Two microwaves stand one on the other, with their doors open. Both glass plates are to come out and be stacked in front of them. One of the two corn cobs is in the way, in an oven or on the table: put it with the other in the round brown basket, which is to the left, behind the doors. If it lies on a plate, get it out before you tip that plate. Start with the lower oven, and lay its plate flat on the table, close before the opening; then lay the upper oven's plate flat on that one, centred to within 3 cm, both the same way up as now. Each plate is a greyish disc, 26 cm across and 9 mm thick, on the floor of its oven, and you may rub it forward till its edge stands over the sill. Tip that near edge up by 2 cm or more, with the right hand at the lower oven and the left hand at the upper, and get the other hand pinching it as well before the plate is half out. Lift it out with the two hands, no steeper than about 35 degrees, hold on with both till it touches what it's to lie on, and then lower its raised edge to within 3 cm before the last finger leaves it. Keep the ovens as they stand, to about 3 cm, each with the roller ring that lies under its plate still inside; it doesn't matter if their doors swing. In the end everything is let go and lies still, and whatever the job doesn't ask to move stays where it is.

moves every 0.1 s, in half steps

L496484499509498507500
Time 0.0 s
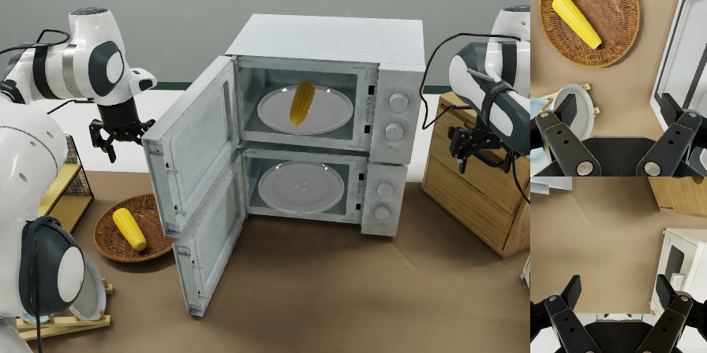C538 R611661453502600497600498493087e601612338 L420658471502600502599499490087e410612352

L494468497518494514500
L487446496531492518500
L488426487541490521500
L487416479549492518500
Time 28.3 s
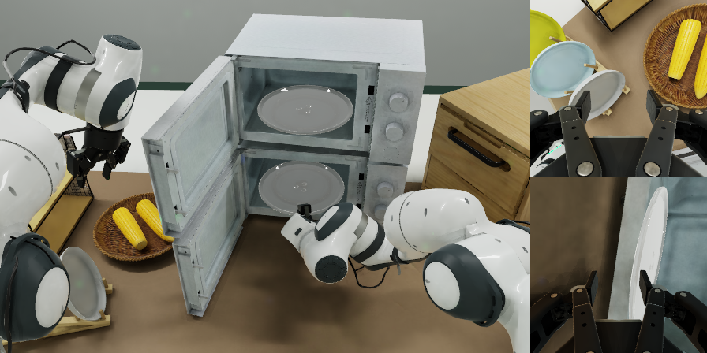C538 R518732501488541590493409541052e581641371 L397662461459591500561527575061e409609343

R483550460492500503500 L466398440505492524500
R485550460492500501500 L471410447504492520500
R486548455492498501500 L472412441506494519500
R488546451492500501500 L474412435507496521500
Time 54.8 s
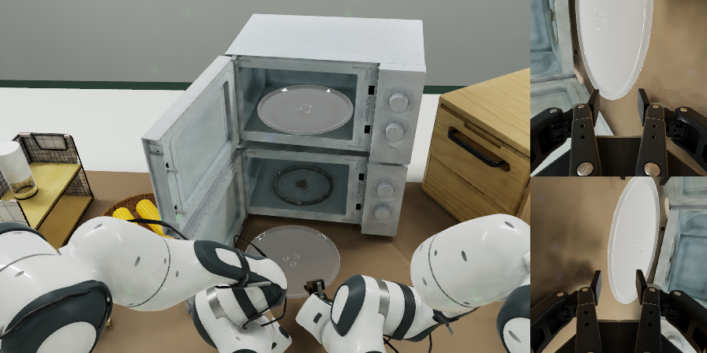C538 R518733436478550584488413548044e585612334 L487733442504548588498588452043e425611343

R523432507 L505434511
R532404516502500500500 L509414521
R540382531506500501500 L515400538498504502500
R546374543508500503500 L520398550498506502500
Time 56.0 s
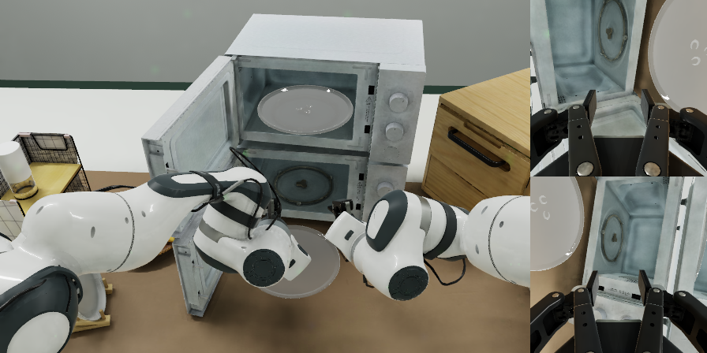C538 R533689458477539589492408538050e591608321 L499694464506549587500587451050e417610342

R519386554509500505500 L531424575499504506500
R513386555507500505500 L533424574501504506500
R509388557507498505500 L533424574501504508500
R507392560507498505500 L533424574501504508500
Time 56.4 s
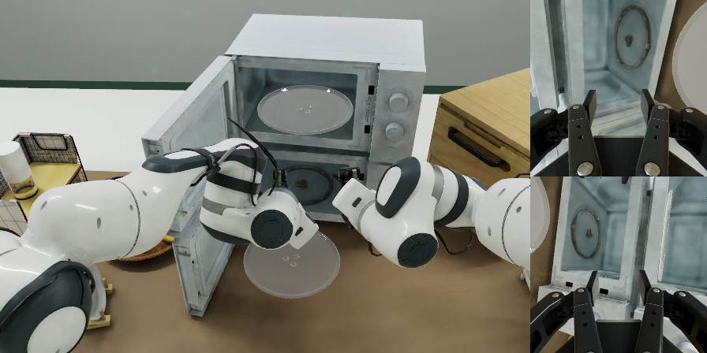C538 R536674466476534591494406533050e592608321 L504683472507550586500587450050e420611344

R506396564507500505500 L534424576501504508500
R502400566505500505500 L534424578501504508500
R500402568505500505500 L534422578501504508500
R501402570505498505500 L534422578501504508500
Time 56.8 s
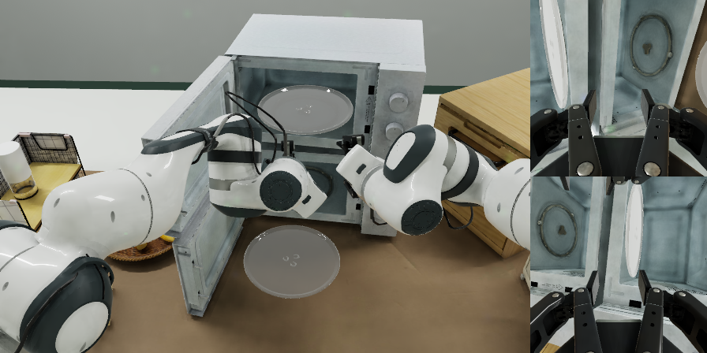C538 R538655476477528593497404528050e593608325 L509669483508551586499586449050e425612347

R500412564503498506500 L532434581501504508500
R497422559503496506500 L528446581503502508500
R495450541 L525474584503502508500
R491474525 L521498584503502508500
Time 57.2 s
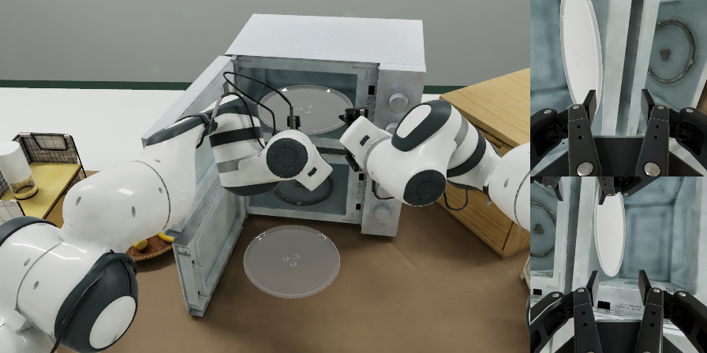C538 R540645483476525594498403525050e594609329 L513661492509551586498586449050e431615351

R489490511 L516510579503502508500
R488494503 L513514573503500508500
R490496501 L510510561501500508500
R490494499 L508504551501500508500
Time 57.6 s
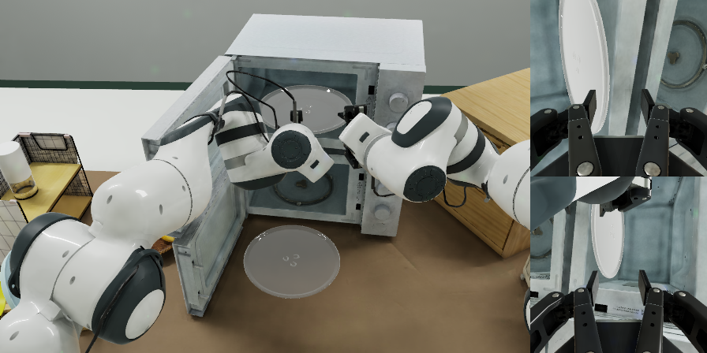C538 R539644484475525594499403525050e594610331 L515664501509551586498586449050e438619356

R492496501 L505506538501502506500
R496498500 L501512526503502506500
L498520516503502506500
L497526510501500506500
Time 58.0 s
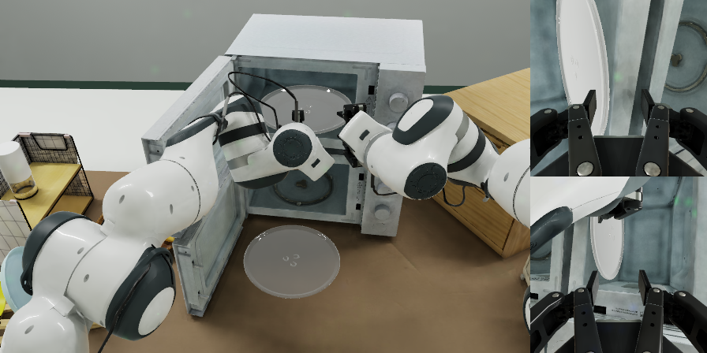C538 R538644484475525593499403526050e594610331 L516666504509551586497586449050e440621359

L495526509501500506500
L493526507
L490528503
L488530499503498506500
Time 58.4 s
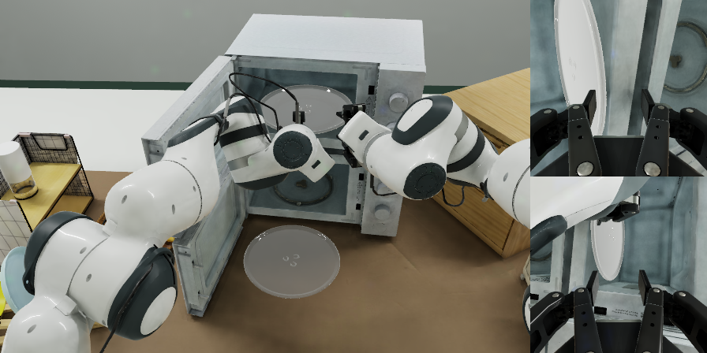C538 R538644484474525593499403526050e594610331 L516667505510550586497586450050e440621359

L480534488501498506500
L475536479
L468538468
L463542458497498504500
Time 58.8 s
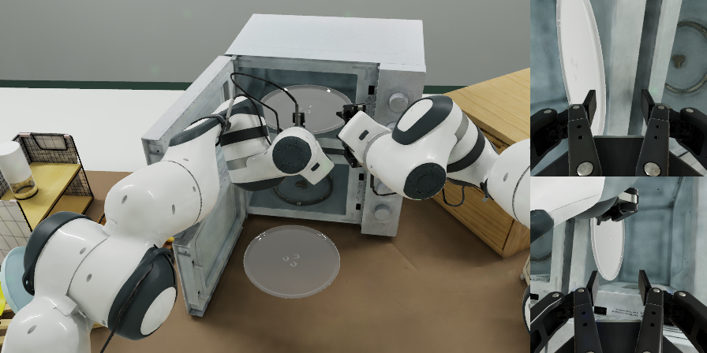C538 R538644484474525593499403526050e594610331 L516667505510548587496588452051e440621359

L459542449495496505500
L458544441495496505500
L460542436493496505500
L462542434493496505500
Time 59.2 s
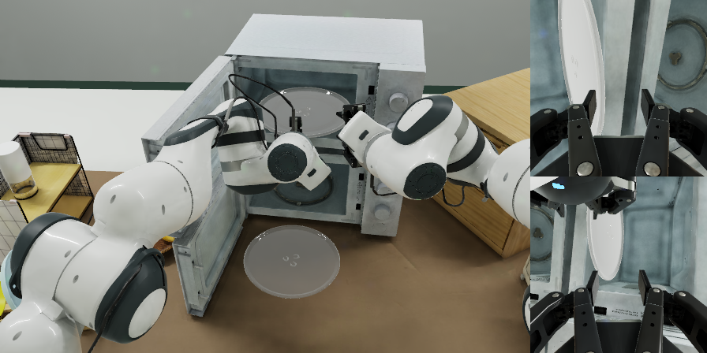C538 R538644484474525593499403526050e594610331 L514667500511547588496588453051e437619356

L461540432493496505500
L461538432493496507500
L463534432493494507500
L463532432493494507500
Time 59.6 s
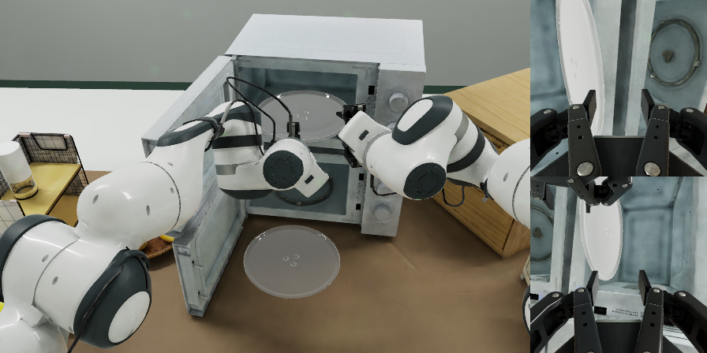C538 R538644484474525593499403526050e594610331 L513667495511548587496588452051e433616353

L464528438493494507500
L465526442495496505500
L469514460495496505500
L472504473497496504500
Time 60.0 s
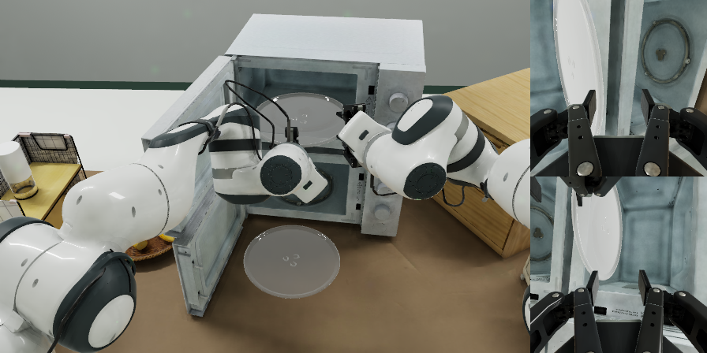C538 R538644484474525593499403526050e594610331 L512667490511549587497587451051e430614350

L476492485497494506500
L479488491497496506500
L481482494497496506500
L483482496499496508500
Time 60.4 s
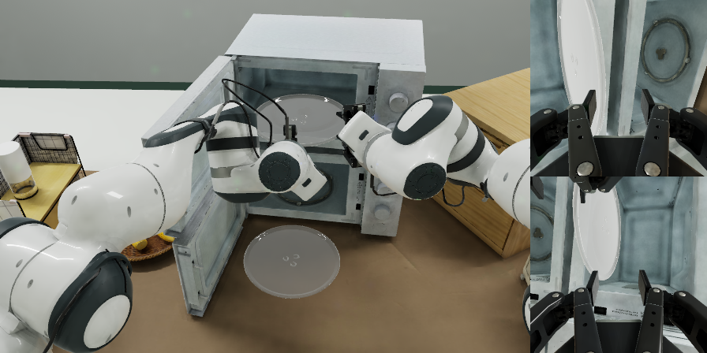C538 R538644484474525593499403526050e594610331 L511665490511549586498587451050e429614350

L481482496503496508500
L479486497507498507500
L477488495513498506500
L473490493519496506500
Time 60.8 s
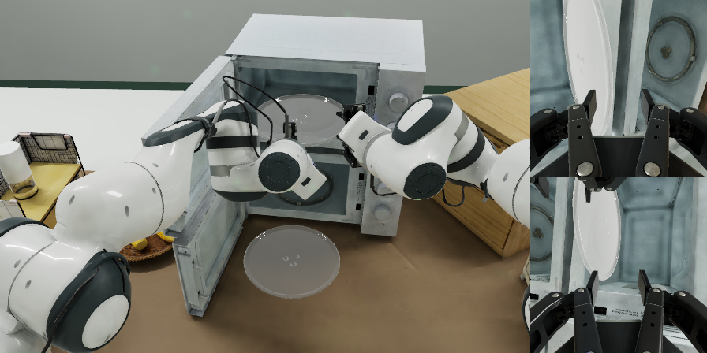C538 R538644484474525593499403526050e594610331 L510664490510546588497589454050e429614349

L471494492523496503500
L468498488522496501500
L468498488520496502495
L466496486520496502495
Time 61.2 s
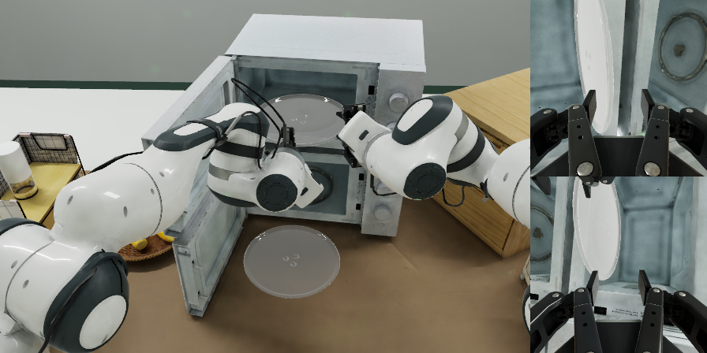C538 R538644484474525593499403526050e594610331 L509664490511537592497593463048e428613349

L470494488516496500495
L472494487512496501500
L476492489506496501500
L477492491504496501500
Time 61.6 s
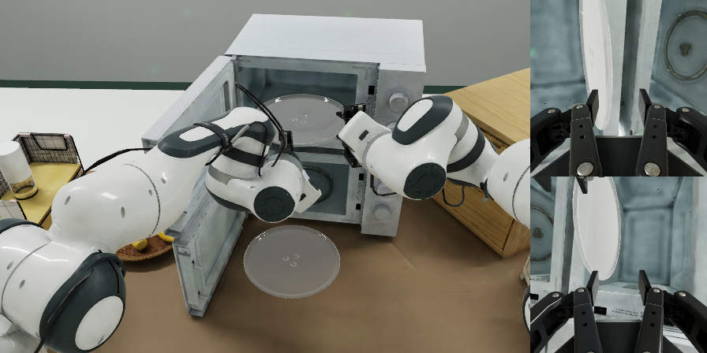C538 R538644484474525593499403526050e594610331 L508664490511533594497595468045e427613348

L479492491504496501500
L479494491504496503500
L483496490
L489498491
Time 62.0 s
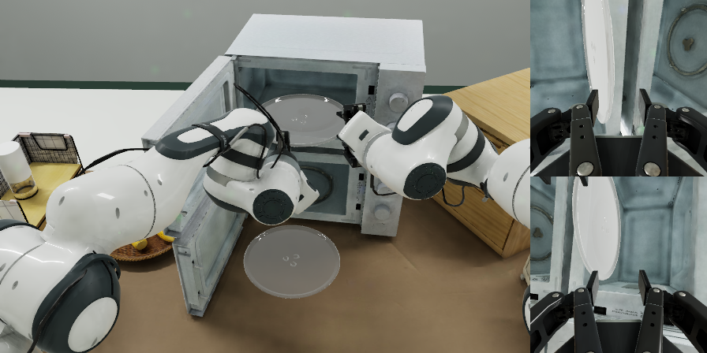C538 R538644484474525593499403526050e594610331 L506663489509531595497595469045e426613348

L493498495
hold
hold
hold
